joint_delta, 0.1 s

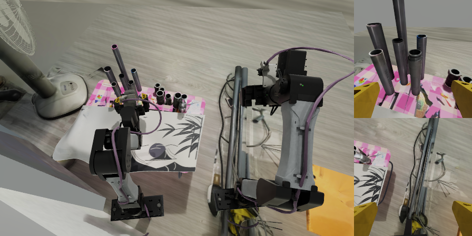R joints -14 77 98 -82 -5 -10, 277 -264 321, 50 -3 -87, -4 -100 1, 94. L joints -1 103 32 62 -6 -1, 453 215 135, 99 7 -15, 7 -100 0, 93. Camera -92 39 904, 48 -2 -88, -9 -100 -2

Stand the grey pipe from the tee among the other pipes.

R500500500500500500501 L494422469452494499501
